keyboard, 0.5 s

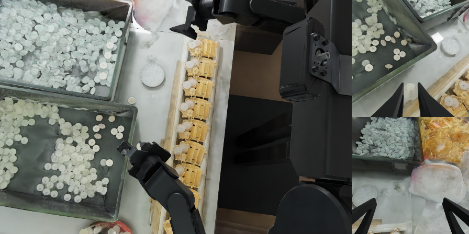R 3 744 451, -80 55 23, 18 -14 97, 99. L -101 784 63, -41 73 55, 66 -17 73, 20. Base. Camera 931, 0 98 19, 100 0 0

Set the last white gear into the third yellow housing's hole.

L> d64 f20 s27 i9 q5 j9 x4
